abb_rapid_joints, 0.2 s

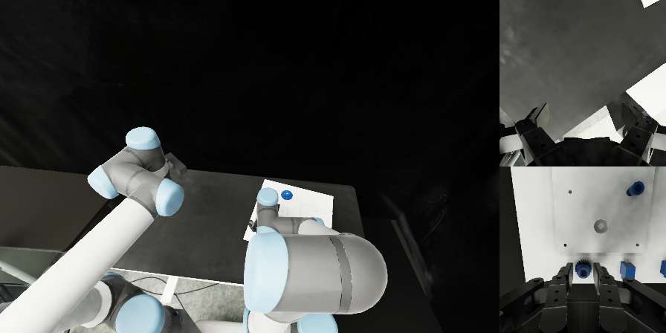R joints -179 -88 139 -141 -90 17, 359 -109 38, 0 0 -100, -27 -96 0, 26. L joints -204 -117 115 -90 -89 18, 336 247 307, 3 0 -100, -68 -74 -2, 85. Camera -127 -43 964, 70 1 -71, 3 -100 3
T_ROB_R: MoveAbsJ [-178.8,-88.1,138.8,-140.6,-90.0,16.6], vmax, fine, tool0;
T_ROB_R: g_MoveTo 25.7;
T_ROB_L: MoveAbsJ [-204.5,-116.6,115.5,-89.9,-89.2,17.9], vmax, fine, tool0;
T_ROB_L: g_MoveTo 84.9;

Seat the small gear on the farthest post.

T_ROB_R: MoveAbsJ [-178.8,-88.1,138.8,-140.4,-90.0,16.6], vmax, fine, tool0;
T_ROB_R: g_MoveTo 0.3;
